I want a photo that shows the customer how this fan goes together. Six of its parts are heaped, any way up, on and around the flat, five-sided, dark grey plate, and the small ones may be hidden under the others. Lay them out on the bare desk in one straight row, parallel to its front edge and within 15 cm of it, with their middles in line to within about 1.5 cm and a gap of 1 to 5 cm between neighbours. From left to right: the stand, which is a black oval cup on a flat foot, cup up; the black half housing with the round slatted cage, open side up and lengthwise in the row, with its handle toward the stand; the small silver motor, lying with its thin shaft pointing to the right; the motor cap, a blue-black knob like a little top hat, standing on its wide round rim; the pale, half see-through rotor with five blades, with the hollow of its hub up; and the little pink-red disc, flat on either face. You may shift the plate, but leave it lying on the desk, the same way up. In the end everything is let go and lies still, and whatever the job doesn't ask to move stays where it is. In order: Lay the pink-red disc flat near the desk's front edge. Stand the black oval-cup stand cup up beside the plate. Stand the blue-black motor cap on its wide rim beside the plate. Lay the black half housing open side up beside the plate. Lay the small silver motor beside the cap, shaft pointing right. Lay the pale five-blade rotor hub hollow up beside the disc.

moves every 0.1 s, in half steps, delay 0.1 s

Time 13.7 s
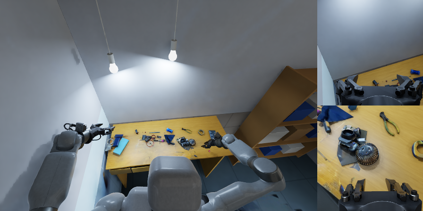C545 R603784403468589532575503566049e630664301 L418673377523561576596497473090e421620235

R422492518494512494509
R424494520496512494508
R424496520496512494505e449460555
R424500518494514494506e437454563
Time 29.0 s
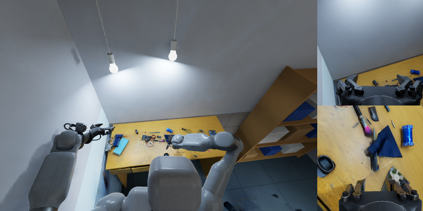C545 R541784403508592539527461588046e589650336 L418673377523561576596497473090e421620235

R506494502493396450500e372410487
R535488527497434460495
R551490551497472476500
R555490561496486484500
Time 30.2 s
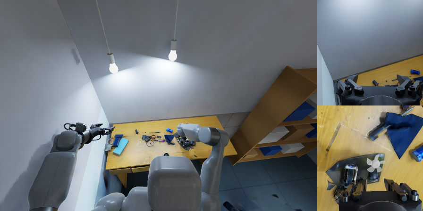C545 R560784424519592533448481583040e572646340 L418673377523561576596497473090e421620235

R504508516498494498500
R502510512496492496500
R504510510496492494500
R506508512496492494500e510520510
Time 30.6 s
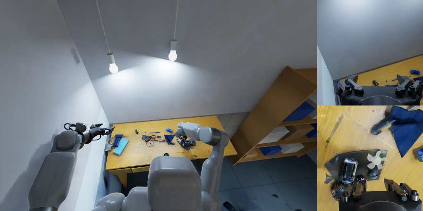C545 R562786427520593532443485581040e574650342 L418673377523561576596497473090e421620235

R506510510496492494500e516522508
R500510510496492498500
R498506506
R498500506
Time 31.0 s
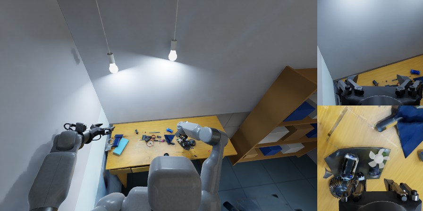C545 R563788428522593530438490578040e575653344 L418673377523561576596497473090e421620235

R498500502e508506500
R496498502e508506500
hold
hold
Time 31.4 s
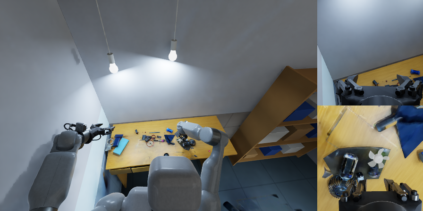C545 R563788429522593530438490578040e576654344 L418673377523561576596497473090e421620235

hold
R504528508494504494500
R510556512486506488500
R502558508488502492500
R498544504e504544518
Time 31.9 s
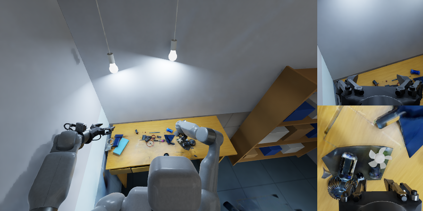C545 R564795431528593524440497580040e573660348 L418673377523561576596497473090e421620235

R500524500e522530508
R500518498
R500508500500500500494
R502502500500500500494
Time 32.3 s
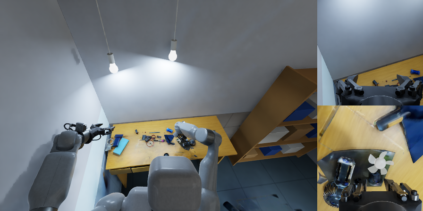C545 R565799431528593523439498580039e573665350 L418673377523561576596497473090e421620235

R500500500500500500488
R500500500500500500488
R500500500500500500488
R500500500500500500488
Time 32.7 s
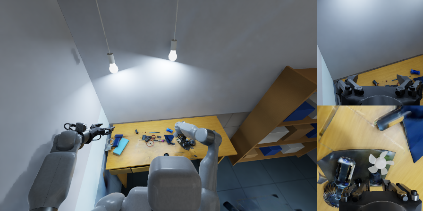C545 R565799431528593523440498580024e574665350 L418673377523561576596497473090e421620235

R500500500500500500491
R500500500500500500492
R500500500500500500494
R502500500500500500494
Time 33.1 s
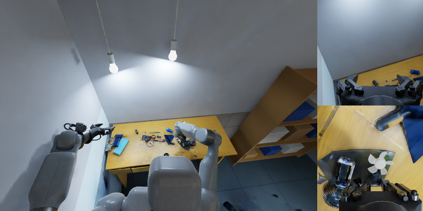C545 R564799431528593523439498580023e574665350 L418673377523561576596497473090e421620235

R504490502500500500504
R506480504
R504436506
R502400506e527450471
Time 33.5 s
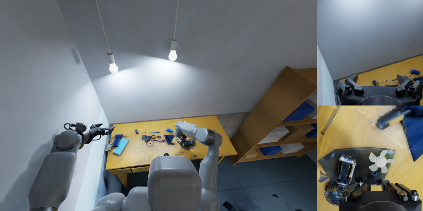C545 R565797430528593523440499580023e574664349 L418673377523561576596497473090e421620235

R498424510e523464476
R494470506
R498498496
hold
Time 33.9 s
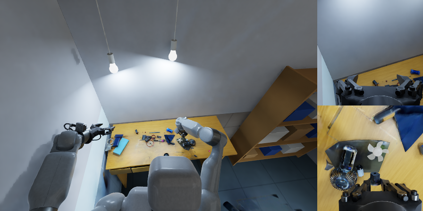C545 R566786431528593523440498580023e577658346 L418673377523561576596497473090e421620235

hold
hold
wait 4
R504490494502508512508
R506482490503516526500
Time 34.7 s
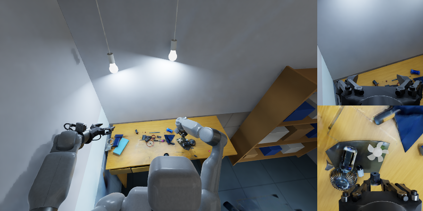C545 R565785431527594523440497580023e579658345 L418673377523561576596497473090e421620235

R516478484503520532500
R523482476501520534500
R527490469499520534500
R533494465499520534500
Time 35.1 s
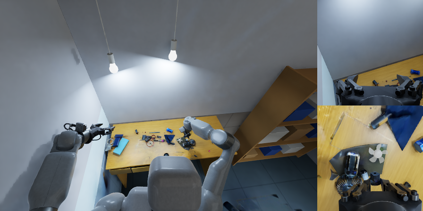C545 R568782426509597522453485587024e593657338 L418673377523561576596497473090e421620235

R535500457497520536500
R539504453497520536500
R543510451495518534500
R543514449493518534500
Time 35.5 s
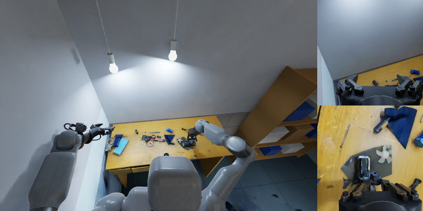C545 R574783416484597519470477593024e612661326 L418673377523561576596497473090e421620235

R545516449491520534500
R547520449489520534500
R547522453489518532500
R547528453487518532500
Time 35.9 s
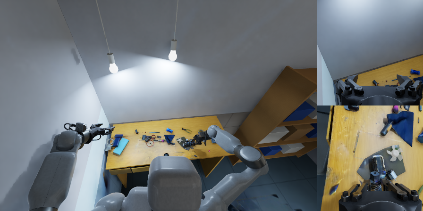C545 R580786407465592516485478596024e623668316 L418673377523561576596497473090e421620235

R543532453485518532500
R543536455485518530500
R539538461483518528500
R533536469481516528500
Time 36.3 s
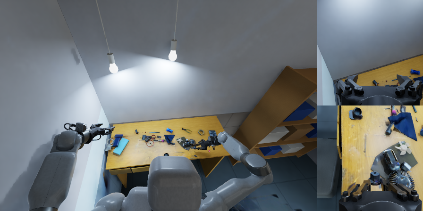C545 R586791398446584512500486599024e630677310 L418673377523561576596497473090e421620235

R522526482490510516500
R518530488488510516500
R508526492486512522500
R514532492486508512500
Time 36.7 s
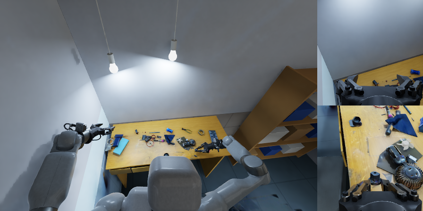C545 R589795394434575510510496599024e630683311 L418673377523561576596497473090e421620235

R506528494494502504500
R500522502
R500522500
R502516502
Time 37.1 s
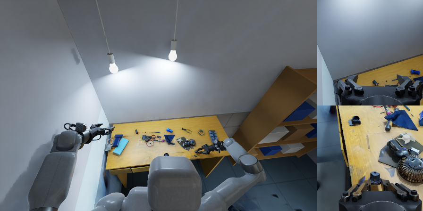C545 R590800393431572508512500599024e629687314 L418673377523561576596497473090e421620235

R500512502
R500512502
R504512500
R508510500
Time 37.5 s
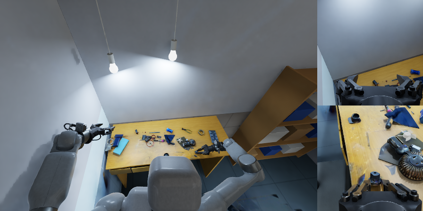C545 R590802393431572508512500599024e629689315 L418673377523561576596497473090e421620235

R508508500500502500514e504512494
R504508500498502498511e504512494
R504504498498500500508
hold
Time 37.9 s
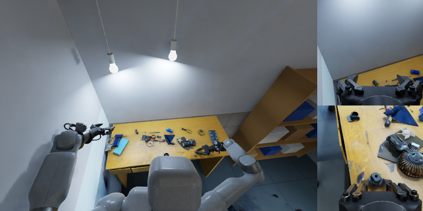C545 R591802393431572508512501599034e629690315 L418673377523561576596497473090e421620235

R502504500
hold
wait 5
R504486500
R508474500
